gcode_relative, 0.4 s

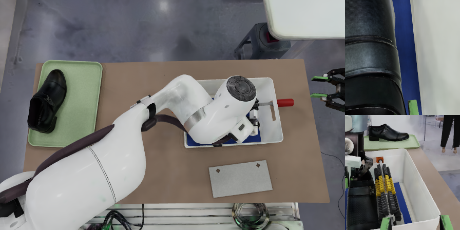R 538 -458 224, 18 97 -19, 98 -17 8, 50. L 411 -143 84, -15 4 -99, -99 -2 15, 5. Camera 305 3 847, 23 -1 -97, -2 -100 0

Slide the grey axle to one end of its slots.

T1 G91 G1 X0.0 Y0.0 Z0.0 A0.0 B0.0 C0.0 S49.7
T2 G91 G1 X0.3 Y-0.8 Z-0.6 A0.0 B0.0 C0.0 S0.4
